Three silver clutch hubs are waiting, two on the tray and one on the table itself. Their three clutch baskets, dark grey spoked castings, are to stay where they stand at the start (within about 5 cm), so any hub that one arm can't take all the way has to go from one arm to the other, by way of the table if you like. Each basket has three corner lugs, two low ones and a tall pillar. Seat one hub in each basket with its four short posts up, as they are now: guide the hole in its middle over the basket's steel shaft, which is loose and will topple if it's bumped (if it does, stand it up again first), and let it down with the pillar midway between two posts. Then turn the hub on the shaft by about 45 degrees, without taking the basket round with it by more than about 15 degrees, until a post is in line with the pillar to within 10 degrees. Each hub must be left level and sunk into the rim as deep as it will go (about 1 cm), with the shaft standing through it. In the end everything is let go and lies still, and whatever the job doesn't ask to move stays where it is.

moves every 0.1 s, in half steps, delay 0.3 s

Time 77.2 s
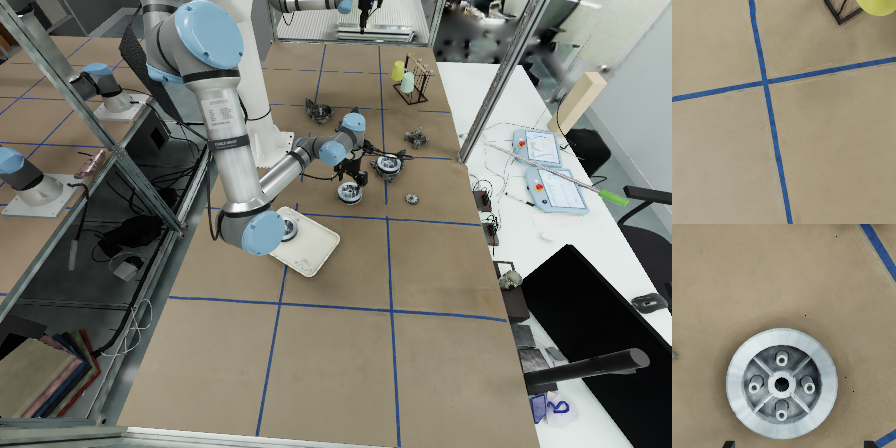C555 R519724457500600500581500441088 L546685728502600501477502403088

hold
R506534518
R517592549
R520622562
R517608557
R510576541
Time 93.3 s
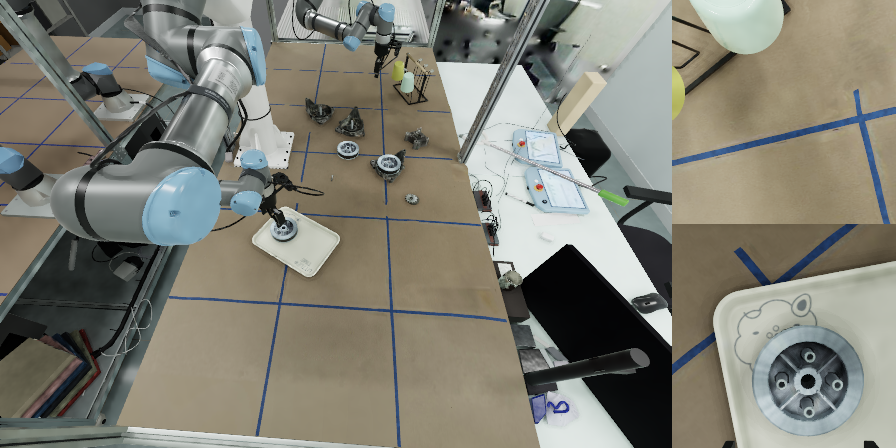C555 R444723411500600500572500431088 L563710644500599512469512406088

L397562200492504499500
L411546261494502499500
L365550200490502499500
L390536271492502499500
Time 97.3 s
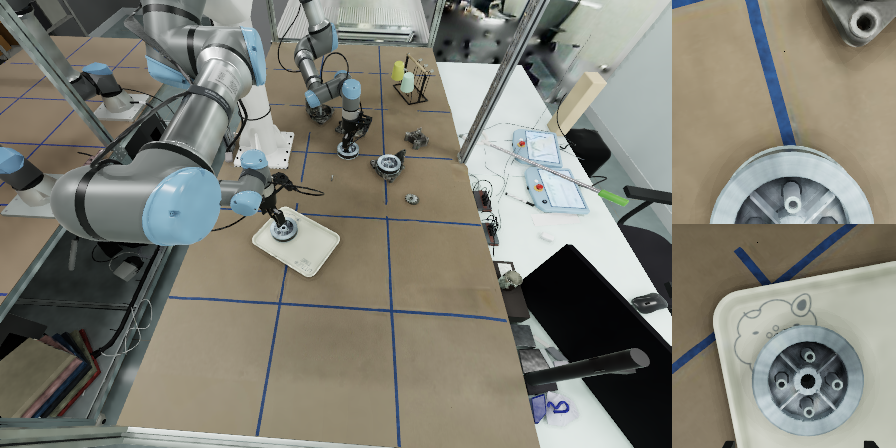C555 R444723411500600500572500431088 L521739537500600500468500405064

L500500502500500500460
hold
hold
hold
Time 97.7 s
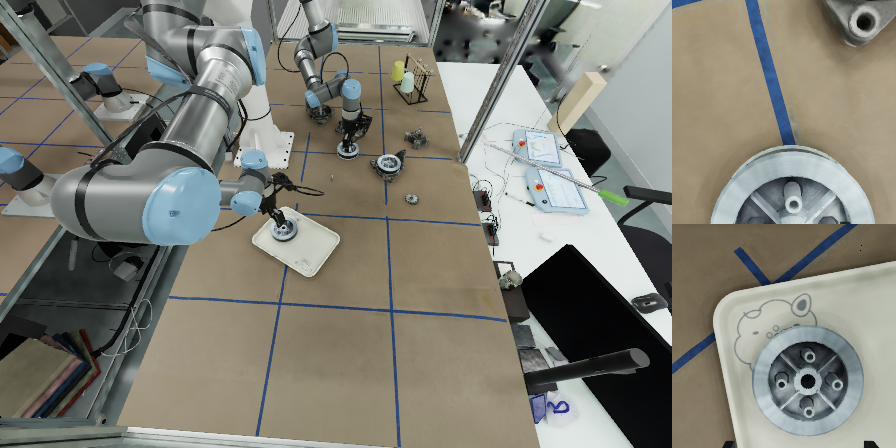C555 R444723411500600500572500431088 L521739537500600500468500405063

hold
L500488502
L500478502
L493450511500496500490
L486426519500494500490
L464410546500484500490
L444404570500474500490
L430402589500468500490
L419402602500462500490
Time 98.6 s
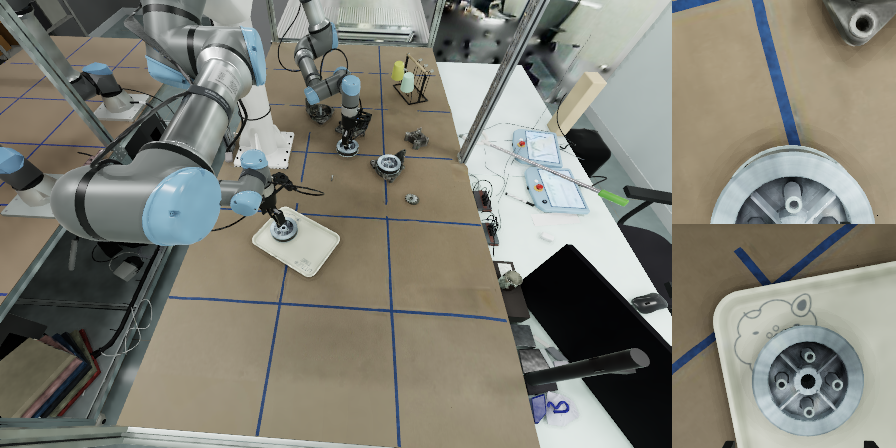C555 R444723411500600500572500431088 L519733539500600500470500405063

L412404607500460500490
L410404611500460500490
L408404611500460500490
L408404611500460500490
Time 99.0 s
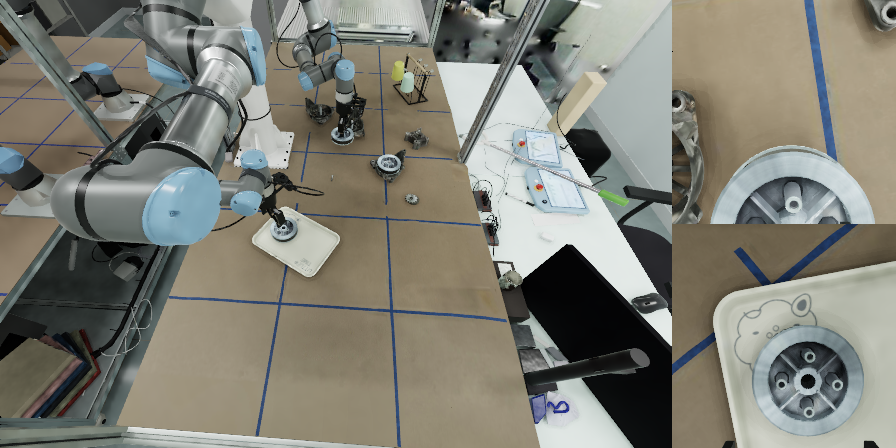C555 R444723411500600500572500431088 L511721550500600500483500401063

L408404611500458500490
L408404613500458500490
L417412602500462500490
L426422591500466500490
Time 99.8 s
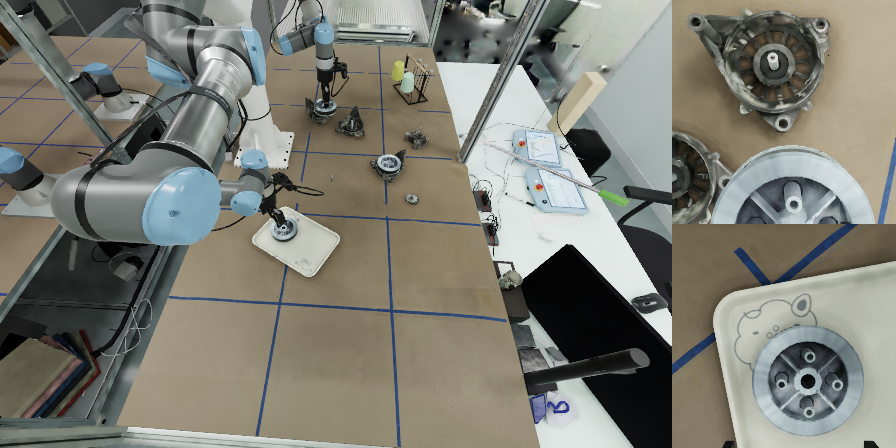C555 R444723411500600500572500431088 L490700575500600500515500401063

L496494504
hold
hold
hold
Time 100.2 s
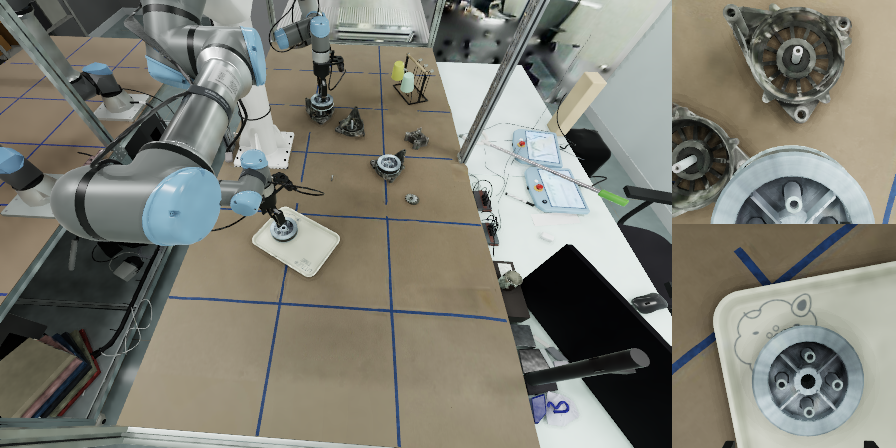C555 R444723411500600500572500431088 L488698578500600500519500402063

hold
L489512511500498500490
L462542542500492500490
L426574585500486500490
L392596629500480500490
L371598659500474500490
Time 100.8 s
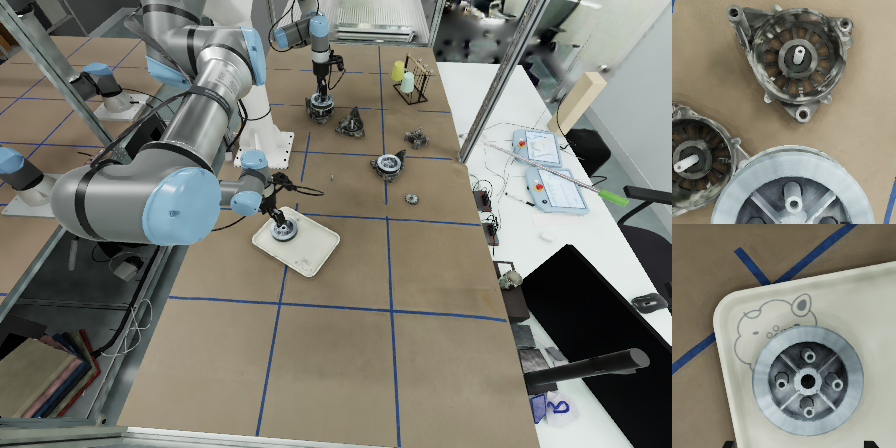C555 R444723411500600500572500431088 L487698579500600501519500402063

L369580663498474500490
L393556639498478500490
L427530595498484500490
L457514556498490500490
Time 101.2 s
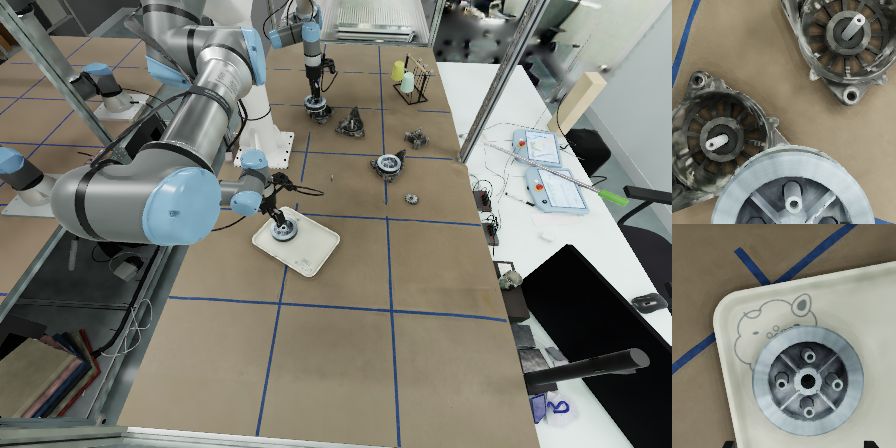C555 R444723411500600500572500431088 L474710595500600501528501404063

L477506528
L489502513
L494502505
hold
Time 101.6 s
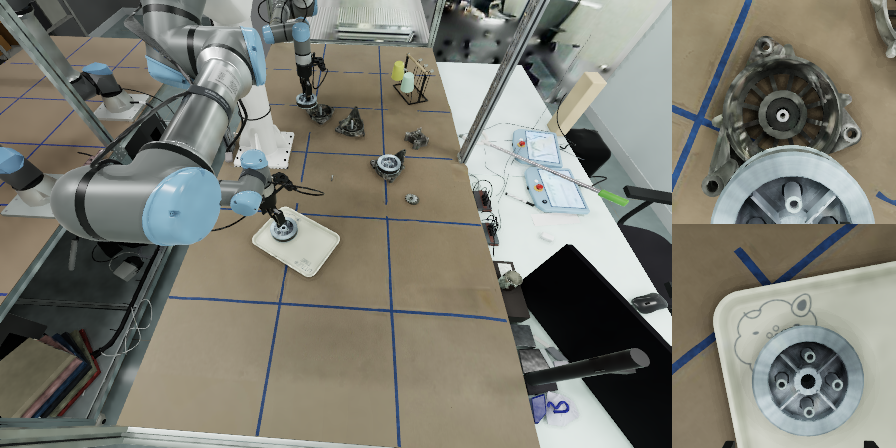C555 R444723411500600500572500431088 L466713606500600500534500406063

hold
hold
hold
L510500503
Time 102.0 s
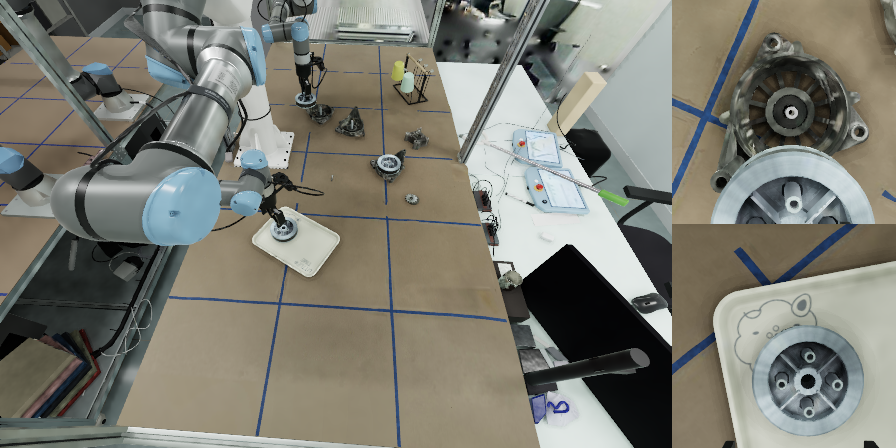C555 R444723411500600500572500431088 L465714607500600500535500406063

L521500508
L531502511
L538502514
L542502516
L544502516502502500490
L544502516
L544502516
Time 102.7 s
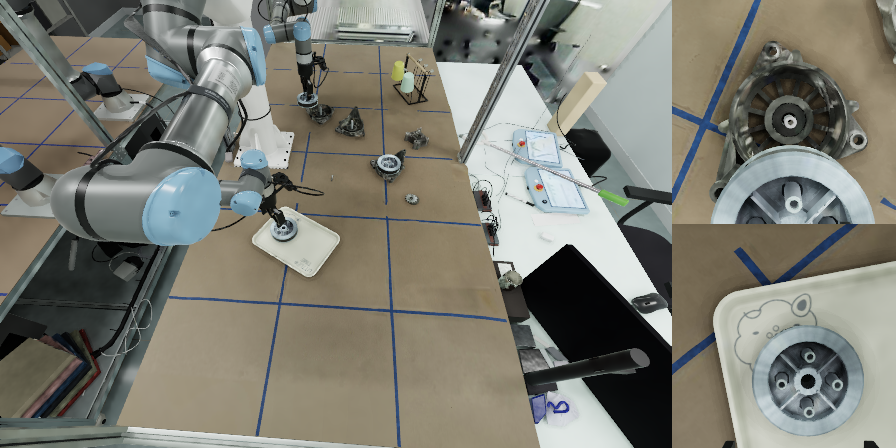C555 R444723411500600500572500431088 L469714608500600500535500406063

L544502514
L546502514
L546502514
L544502514
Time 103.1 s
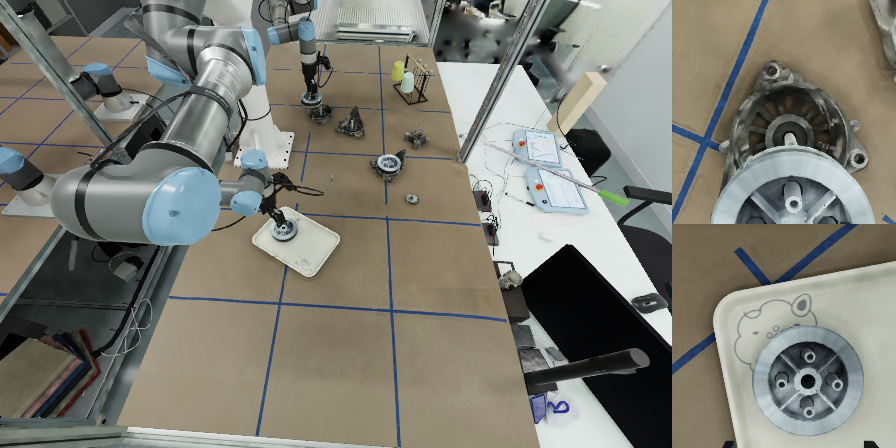C555 R444723411500600500572500431088 L474714610500600500534500406063

L533502511
L531506509
L529508509
L527508507
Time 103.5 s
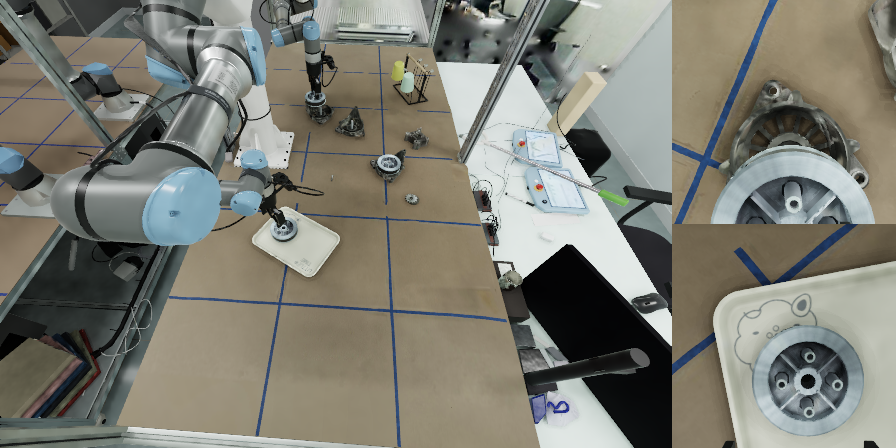C555 R444723411500600500572500431088 L479714612500600500534500406063

L523512508
L519516506
L516518504
L512518503500502500490
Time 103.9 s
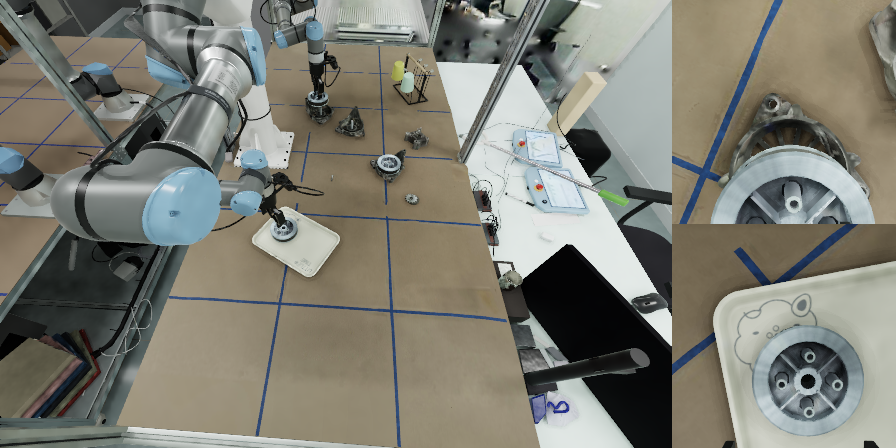C555 R444723411500600500572500431088 L482715613500600500534500406063

L510518501
L506518501
L504516500
L504516500
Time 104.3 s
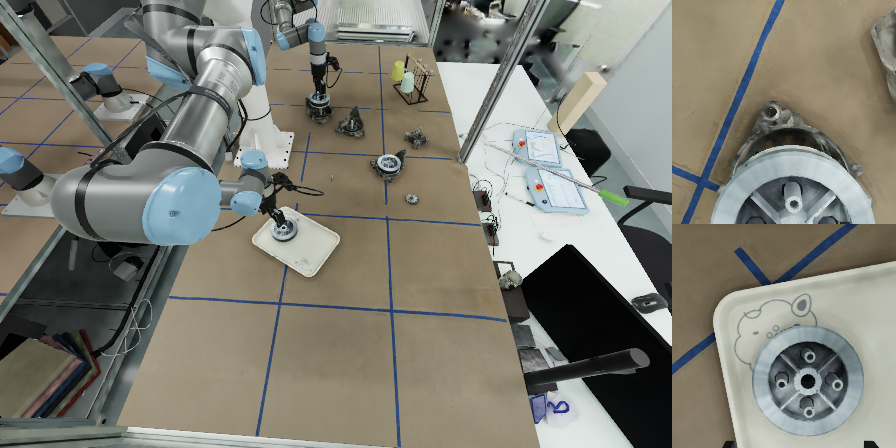C555 R444723411500600500572500431088 L484717613500600500534500406063

L502516500
L502514500
L502512500
L500510500
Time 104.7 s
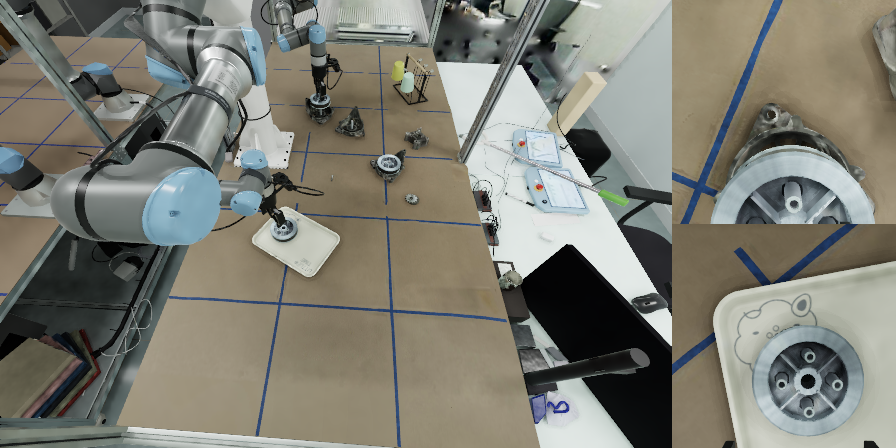C555 R444723411500600500572500431088 L484719613500600500533500406063

L500510500
L500510500
L500510500
L500510500
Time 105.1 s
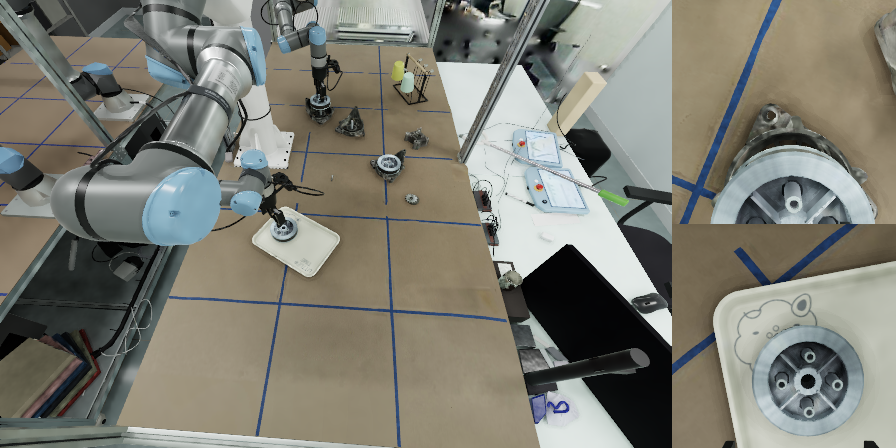C555 R444723411500600500572500431088 L484720613500600500533500406063

L500510500
L500508500
L502508500
L502508500
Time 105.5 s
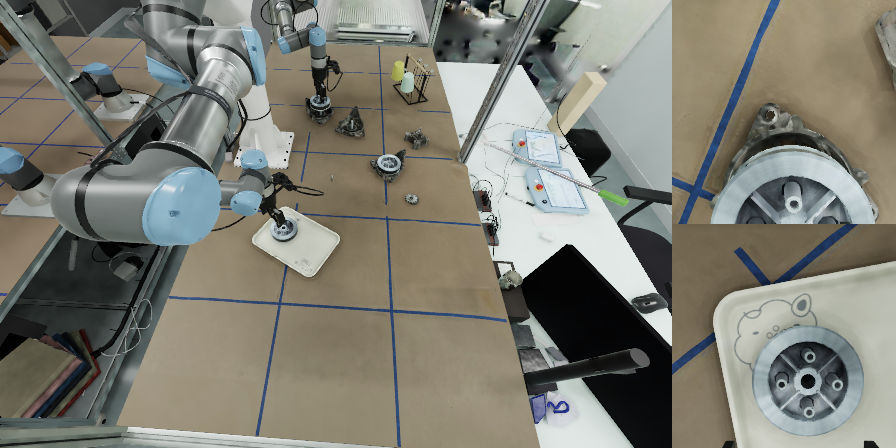C555 R444723411500600500572500431088 L484721613500600500533500406063

L502508500
L500508500
L500510500
L500508500
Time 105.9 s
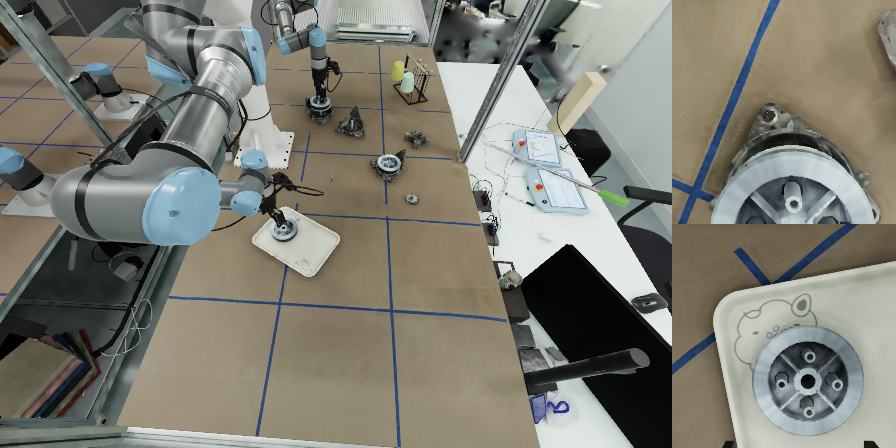C555 R444723411500600500572500431088 L484722613500600500533500406063

L500506500
hold
hold
hold
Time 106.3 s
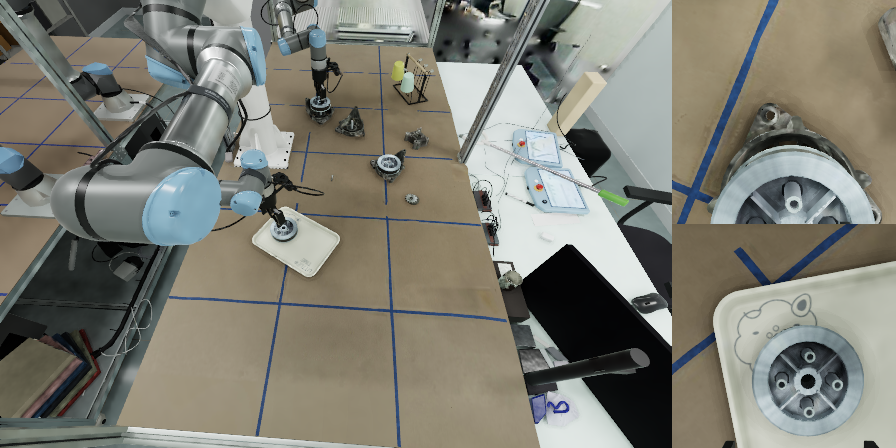C555 R444723411500600500572500431088 L484723613500600500533500406063

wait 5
L500502500
L500504500
L500504500
L500506500
L500506500
L500506500
L500506500
L500506500
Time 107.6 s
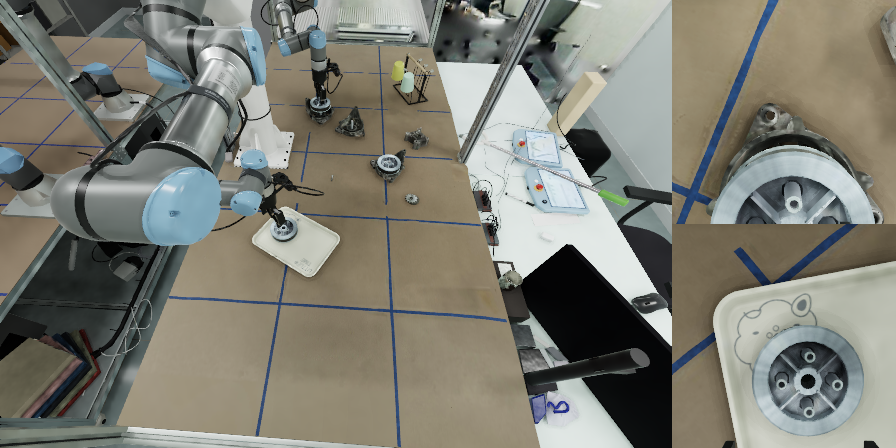C555 R444723411500600500572500431088 L484724613500600500533500406063

L500506500
L500506500
L500508500
L500508500
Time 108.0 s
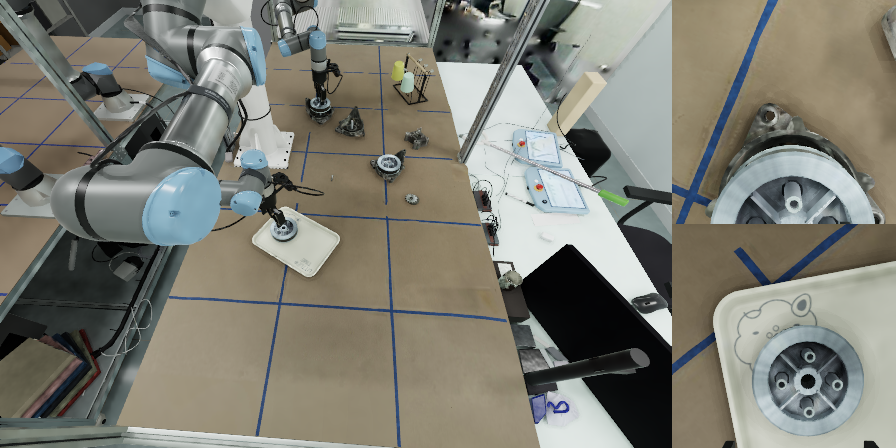C555 R444723411500600500572500431088 L484725613500600500533500406063

L500508500
L500508500
L500508500
L500508500
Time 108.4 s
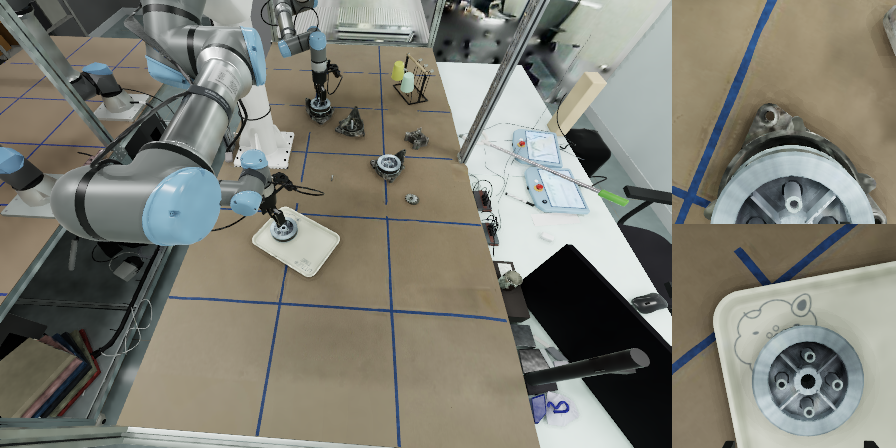C555 R444723411500600500572500431088 L484725613500600500533500406063

L500508500
L500508500
L500506500
L500506500
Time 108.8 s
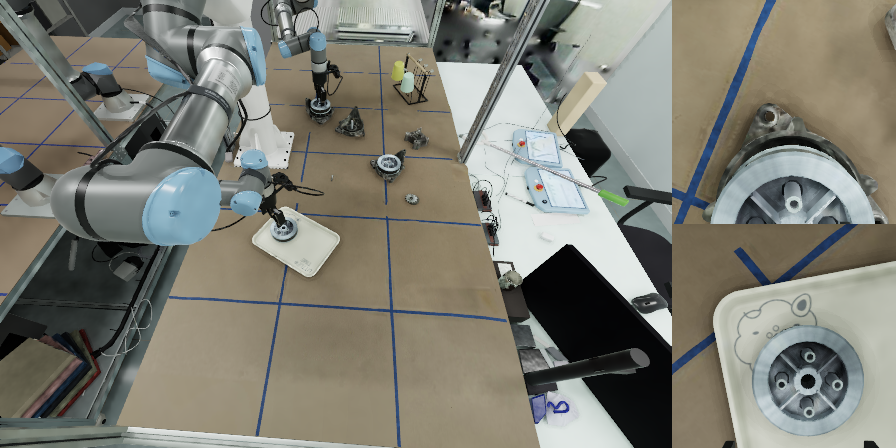C555 R444723411500600500572500431088 L484726613500600500533500406063

L500506500
L500508500
L500508500
L500508500
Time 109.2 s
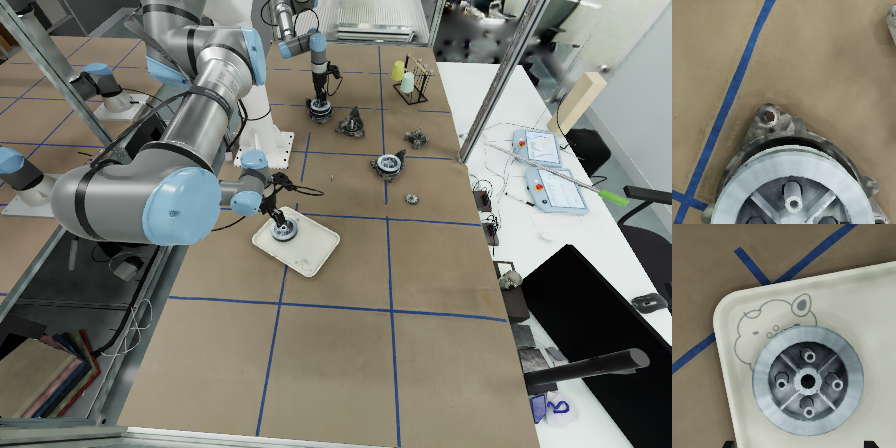C555 R444723411500600500572500431088 L484727613500600500533500406063

L500508500
L500508500
L500506500
L500506500
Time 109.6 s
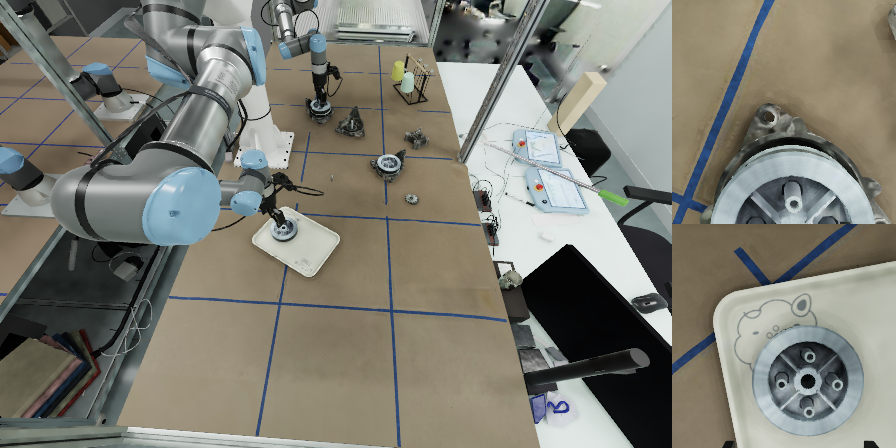C555 R444723411500600500572500431088 L484728613500600500533500406063

L500508500
L500508500
L500508500
L500508500
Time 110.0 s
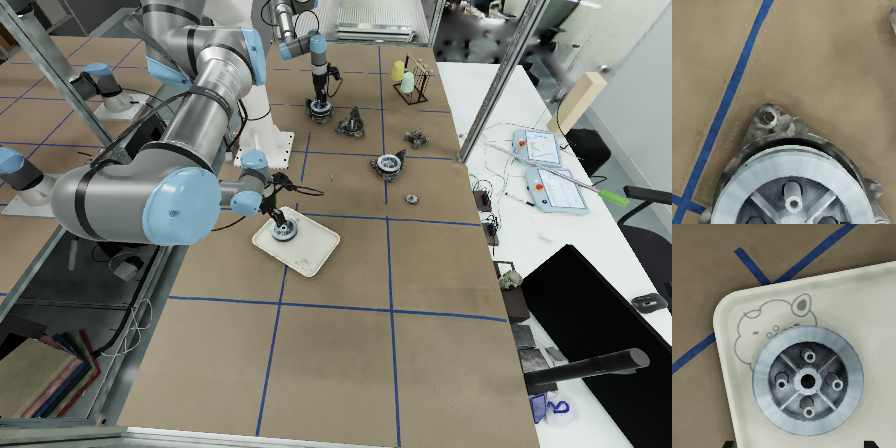C555 R444723411500600500572500431088 L484729613500600500533500406063

L500508500
L500506500
L500506498
L498508498
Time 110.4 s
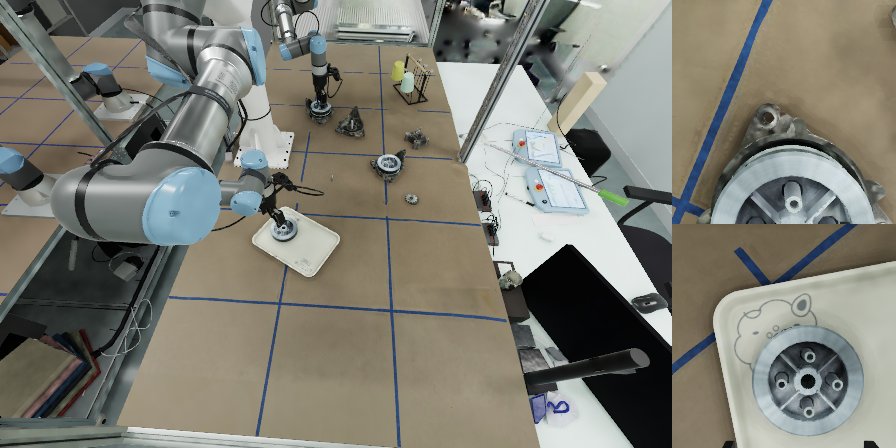C555 R444723411500600500572500431088 L484730613500600500533500406063

L498508500
L500508500
L500508500
L500508500
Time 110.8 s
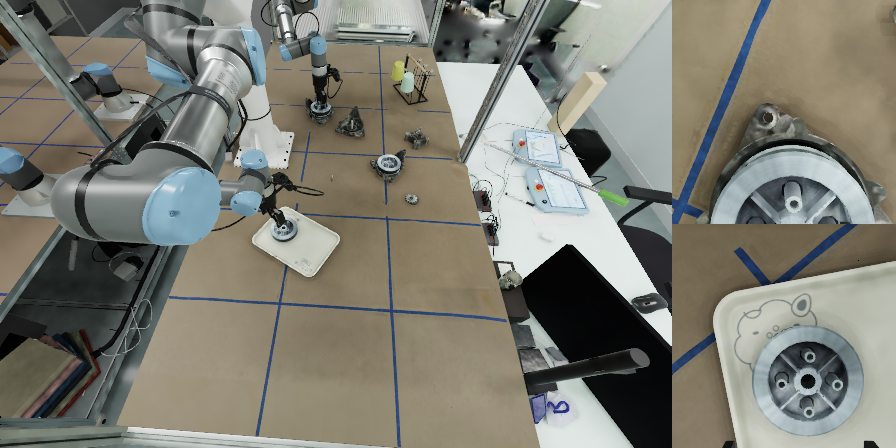C555 R444723411500600500572500431088 L484731613500600500533500406063

L500506500
L500506500
L500504500
L500506500
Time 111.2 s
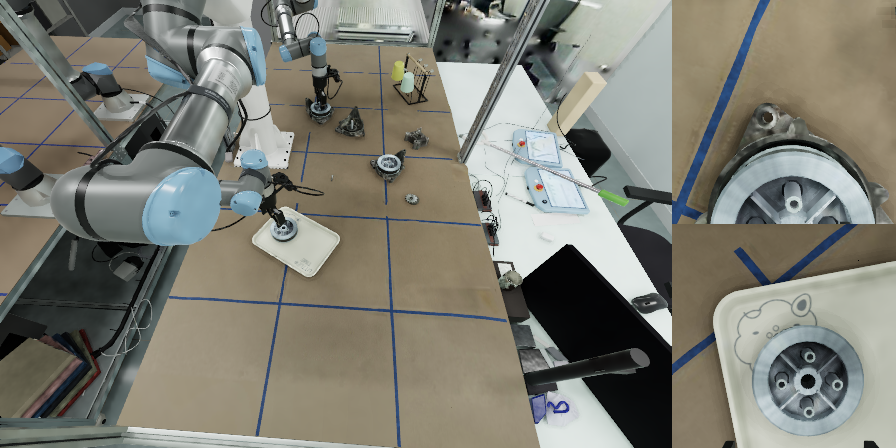C555 R444723411500600500572500431088 L484732613500600500533500406063

L500506500
L500506500
L500506500
L500504500
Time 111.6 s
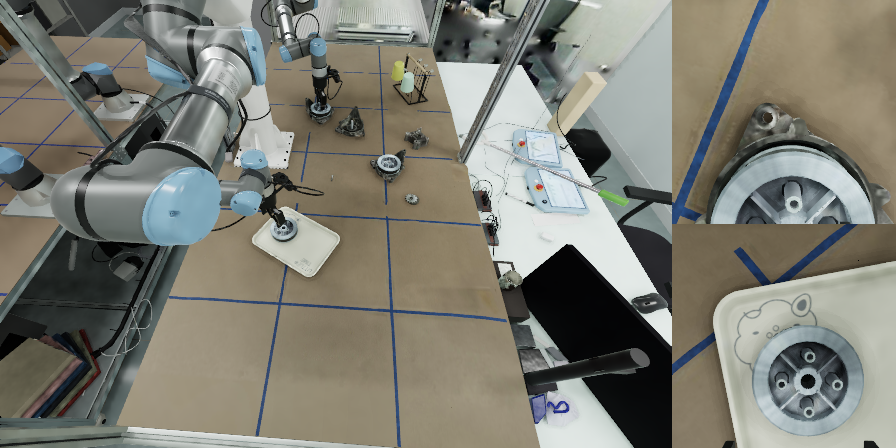C555 R444723411500600500572500431088 L484732613500600500533500406063

hold
hold
hold
hold
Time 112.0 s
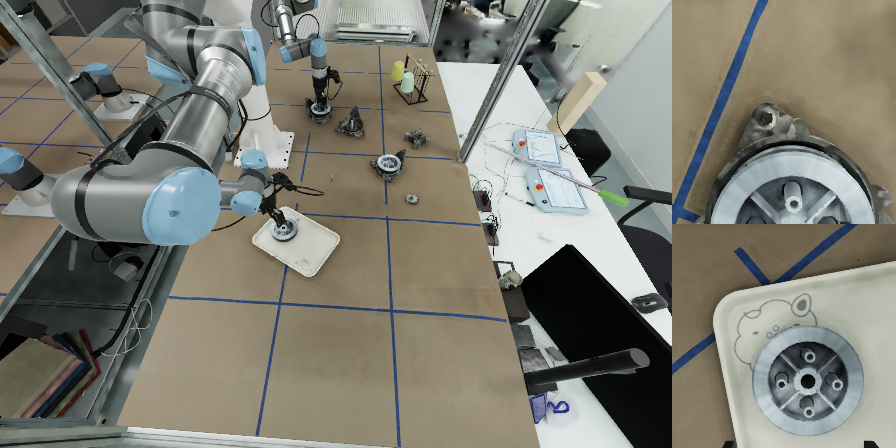C555 R444723411500600500572500431088 L484733613500600500533500406063

hold
L500498502
L500496502
L500494502
L500494502
L500496502
hold
L500498502500512500490
L500498502500524500490
L500498502500546500490
L500498502500562500490
L500498502500578500490
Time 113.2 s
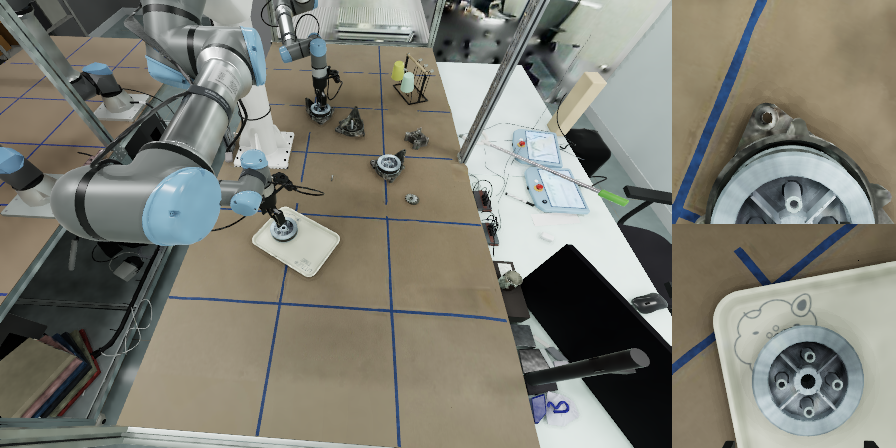C555 R444723411500600500572500431088 L484732613500600500531500405063

L500498502500588500490
L500498502500592500490
L500498500500594500490
L500498500500584500490
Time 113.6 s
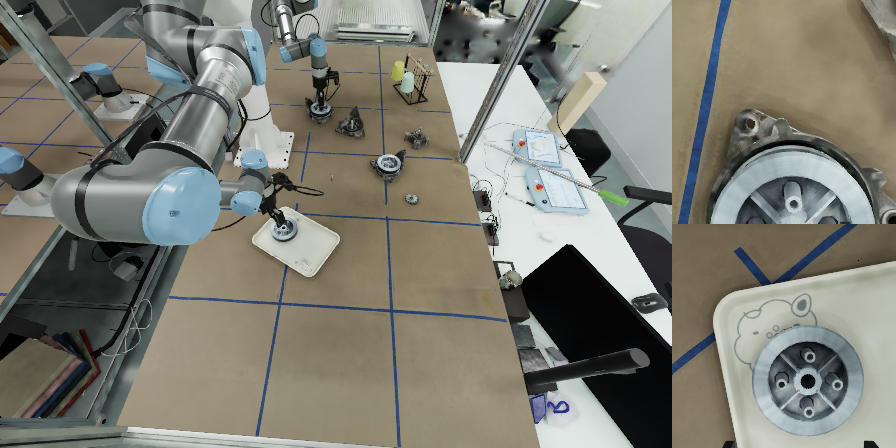C555 R444723411500600500572500431088 L484732613500600500505500400063

L500498500500572500490
L500498500500550500490
L500498500500532500490
L500498502500518500490
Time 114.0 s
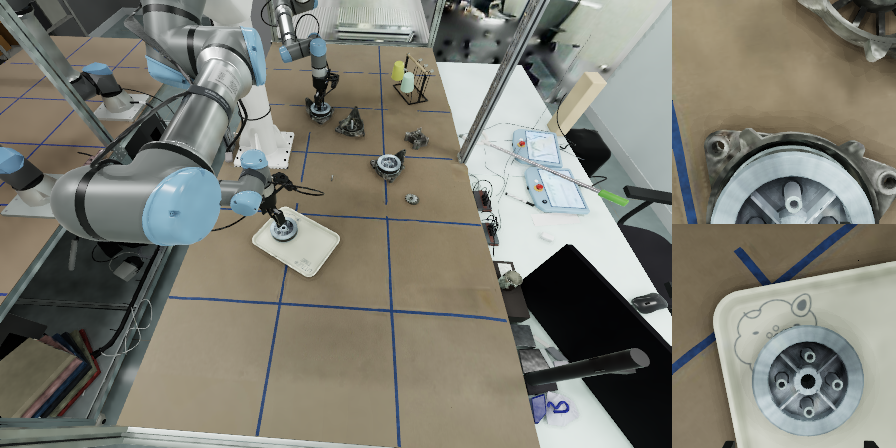C555 R444723411500600500572500431088 L484732613500600500468500405063

L500498502500508500490
hold
hold
hold
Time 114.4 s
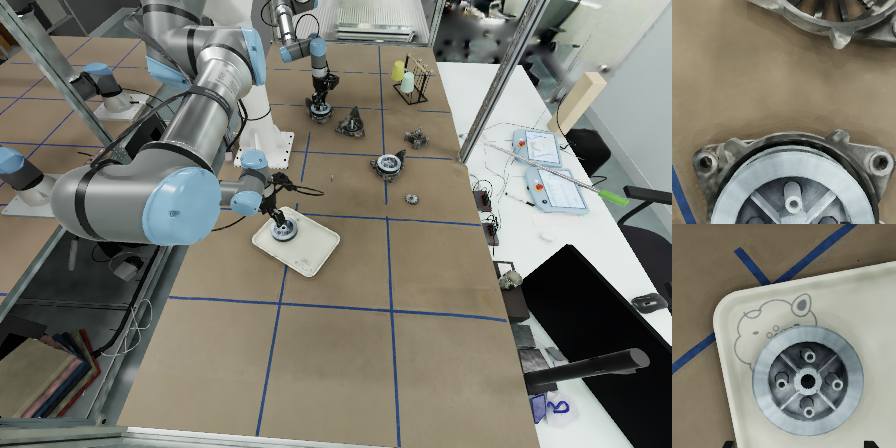C555 R444723411500600500572500431088 L484732613500600500456500410063

L500498500500502500525
L500498500500502500525
L500498500500500500525
L502498500500500500525
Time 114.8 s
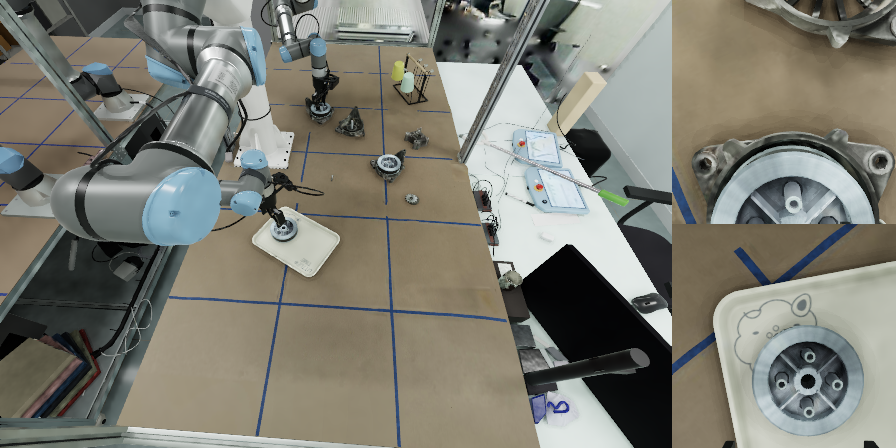C555 R444723411500600500572500431088 L484732613500600500455500411063

L502500500500500500525
L500500502500500500510
hold
hold
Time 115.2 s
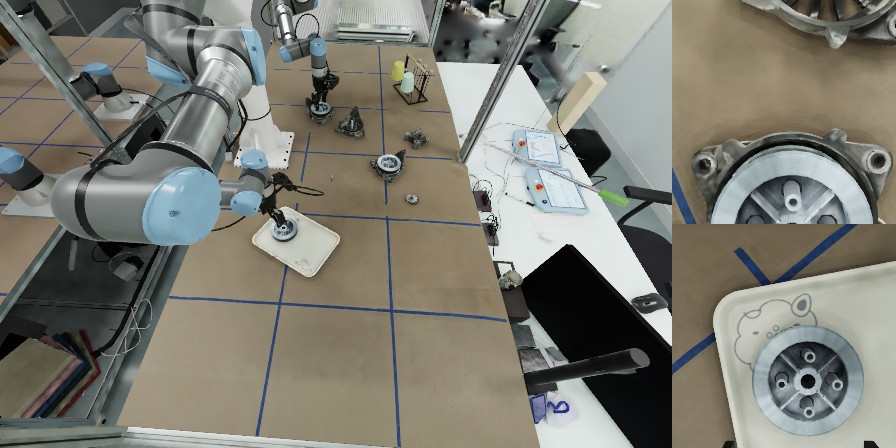C555 R444723411500600500572500431088 L484732613500600500455500411088

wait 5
L500488500
L500476498
L500434500
L502396500
L502364502
L502342502
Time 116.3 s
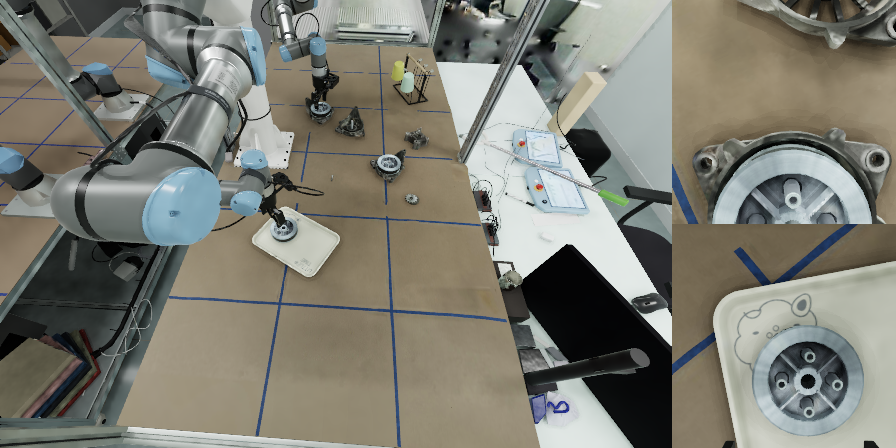C555 R444723411500600500572500431088 L484730613500600500455500411087

L500374502
L500412502
L500450500
L500474500
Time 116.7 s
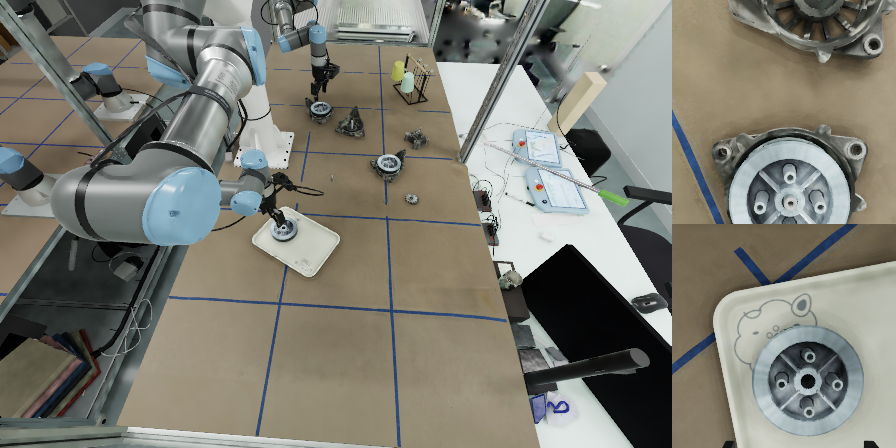C555 R444723411500600500572500431088 L484714613500600500455500411087

L500488500
L502494500
hold
hold
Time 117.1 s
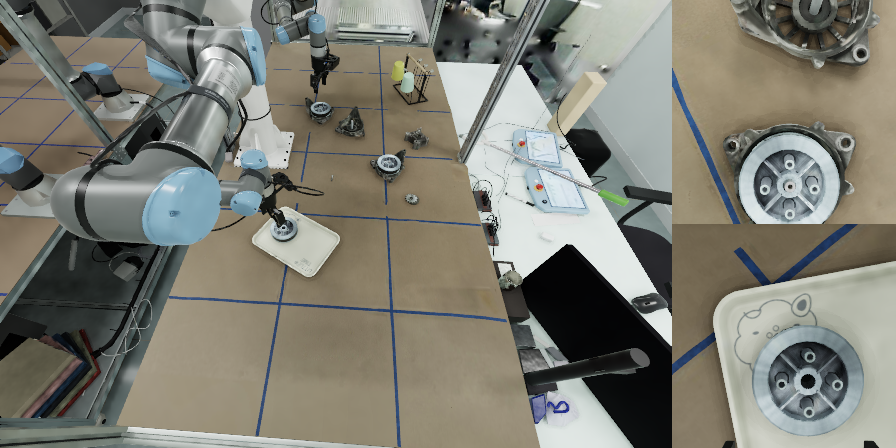C555 R444723411500600500572500431088 L484708613500600500455500411087

hold
hold
L500504500
L500504500
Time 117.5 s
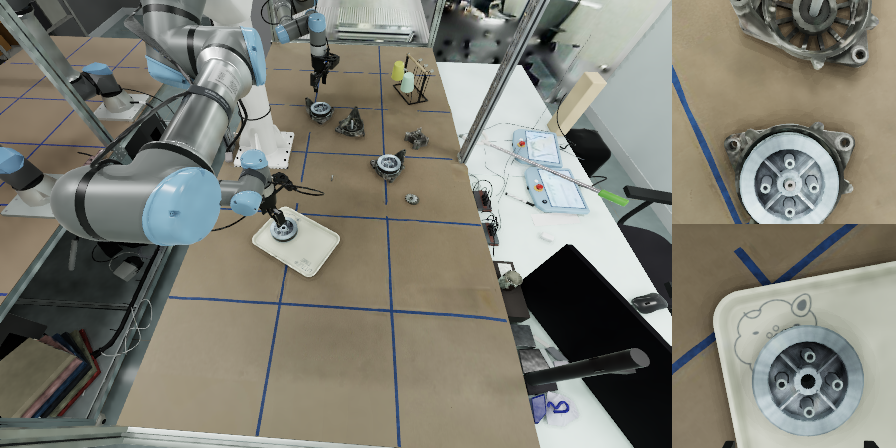C555 R444723411500600500572500431088 L485707613500600500455500411087

L500504500
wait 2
L516506521
L559510573504500500500
L611512650
L651506731
L628502705
L628492741
L605482741498500502500
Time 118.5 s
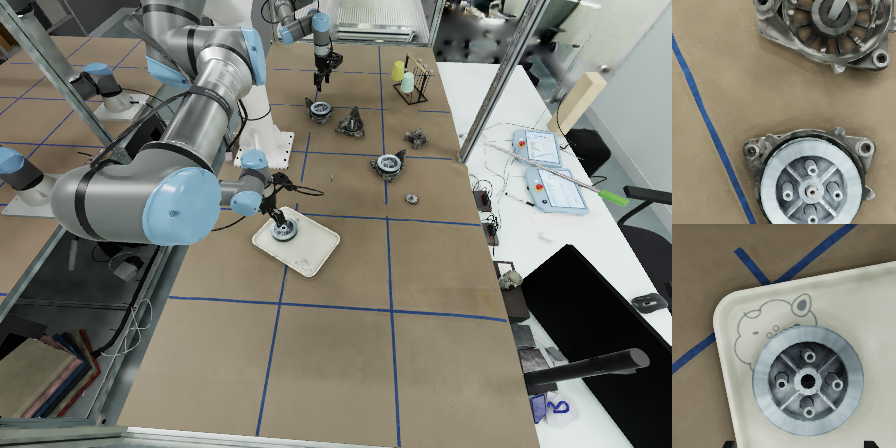C555 R444723411500600500572500431088 L493709624501600501455501411087

L577484692
L553482660496500500500
L530488602
L516492563
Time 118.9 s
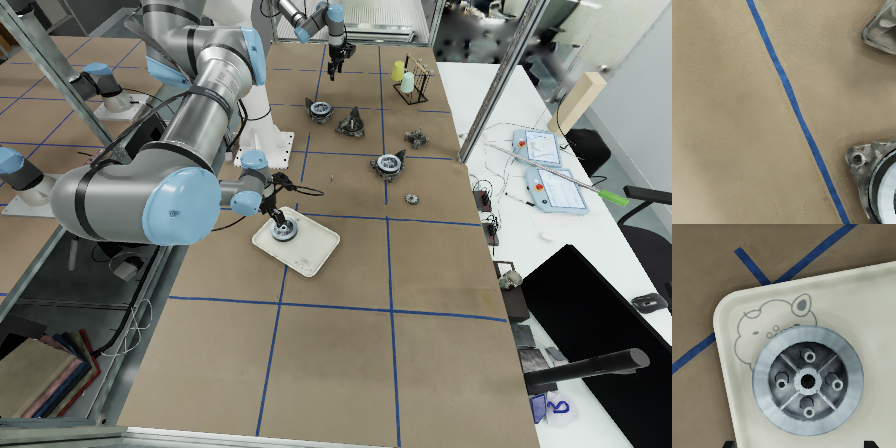C555 R444723411500600500572500431088 L508708652500600502455502411087

L507496533
L504498518
L501498508
L500498504
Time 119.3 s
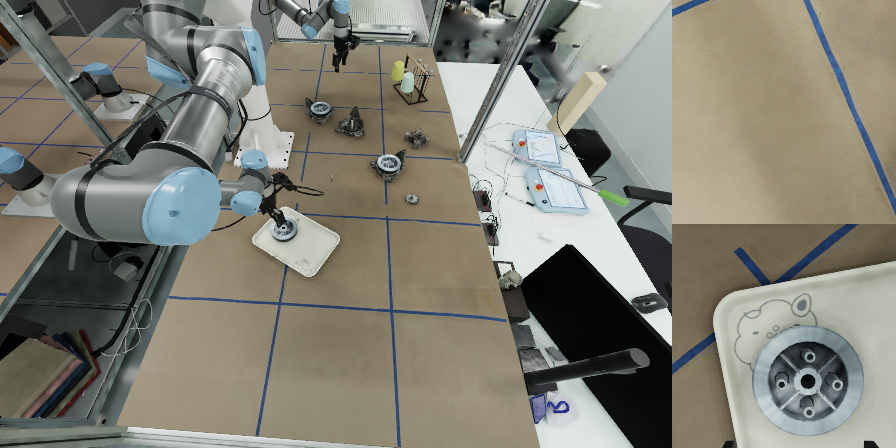C555 R444723411500600500572500431088 L512707664500600500455500411087

hold
hold
hold
R508520501
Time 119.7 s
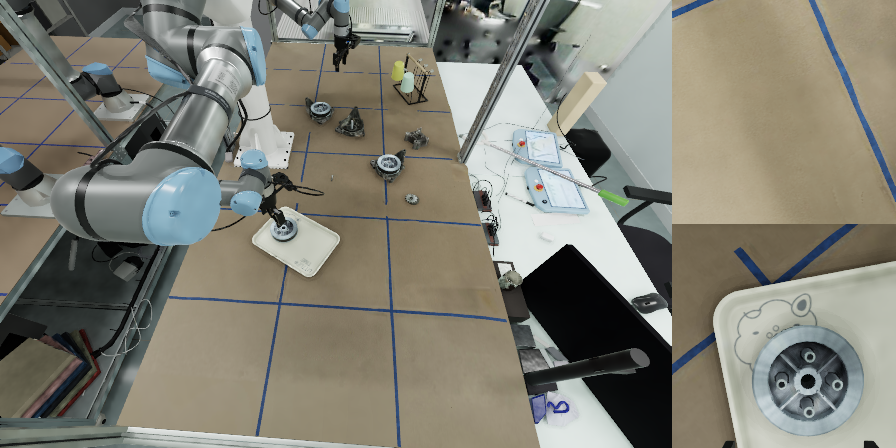C555 R444723411500600500572500431088 L512707665500600500455500411087

R527562509
R552602521
R561610526
R550588523
R536558517
R521532510
R510516503
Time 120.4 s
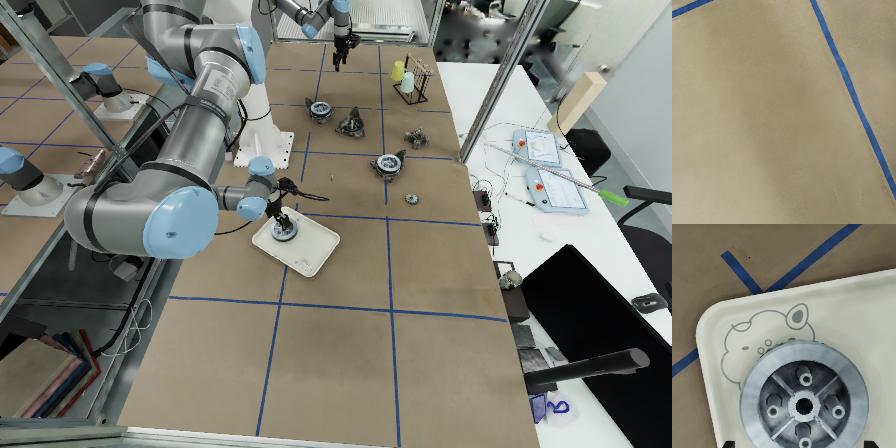C555 R449734414500600500572500431088 L512706665500600500455500411087

R504508502
R502504500
hold
hold
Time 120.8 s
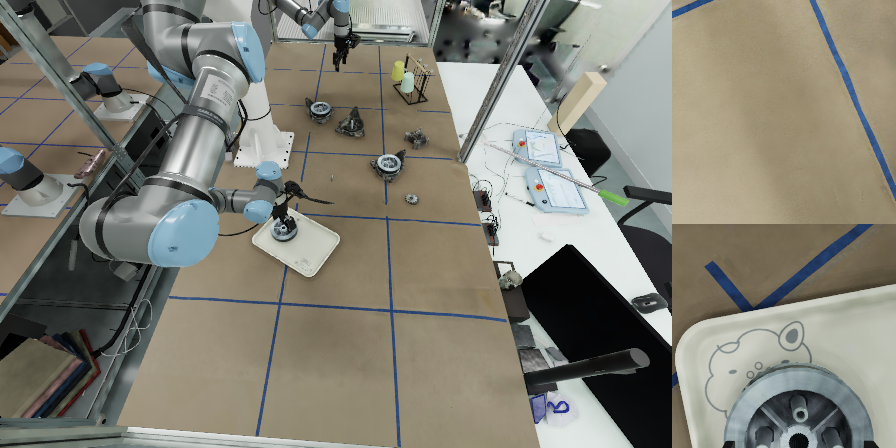C555 R452738415500600500572500431088 L512706665500600500455500411087

hold
R500502498500500500460
R500502498500500500460
R500502500500500500460
hold
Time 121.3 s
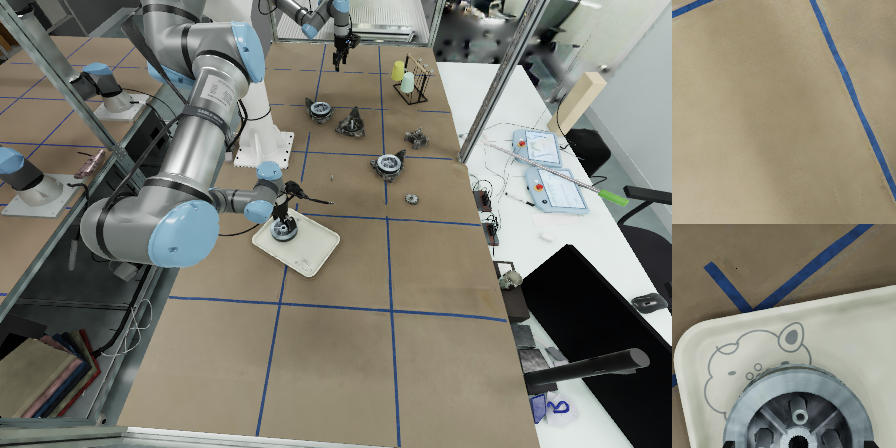C555 R452738415500600500572500431088 L512706665500600500455500411087

R500500502500500500460
R500500502500500500460
R500500500500500500460
R500500500500500500460
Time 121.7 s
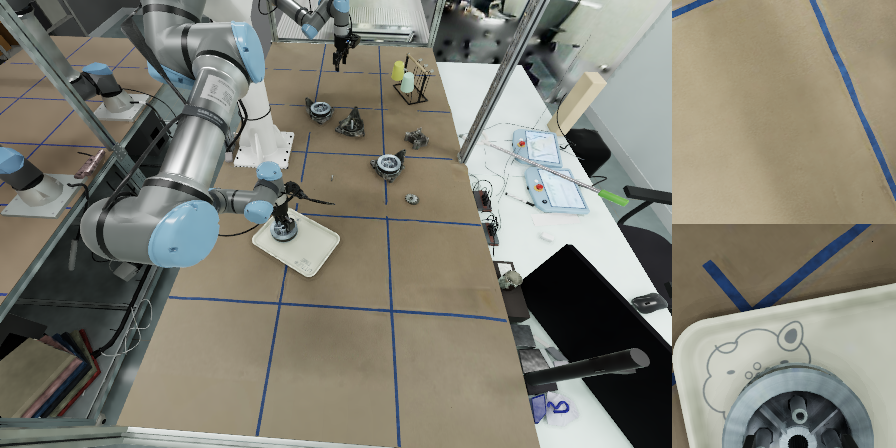C555 R452738415500600500572500431063 L512706665500600500455500411087

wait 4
R500488502
R500478502
R505450514
R510426525
R521412556500504500490
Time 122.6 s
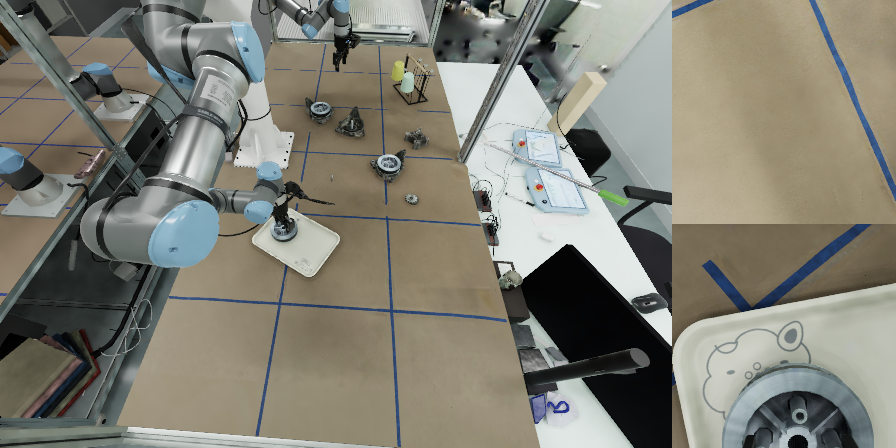C555 R452738415500600500572500431063 L512706665500600500455500411087

R532404585
R540402607500508500490
R546400624502508500490
R549400632502508500490
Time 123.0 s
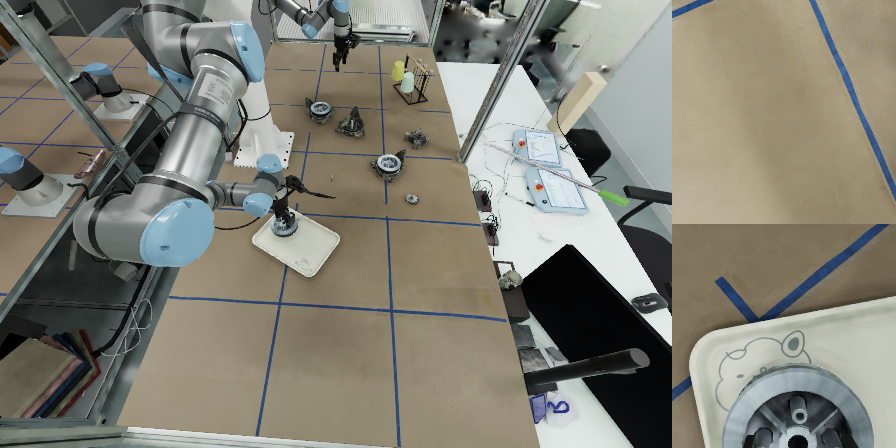C555 R453729419500600499572500430063 L512706665500600500455500411087

R549400634502508500490
R549400636500508500490
R551400636500508500490
R551400636500508500490
